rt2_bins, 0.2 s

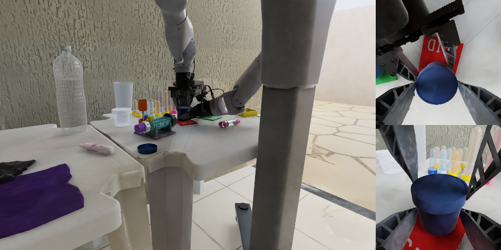R 467 5 21, 86 39 -34, 41 -91 -1, 53. L 474 6 64, 1 0 -100, 2 100 0, 59. Camera -316 613 254, 75 -61 -27, -63 -78 -1

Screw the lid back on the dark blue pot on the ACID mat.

0 128 128 128 128 128 128 117 128 127 128 127 128 90 105
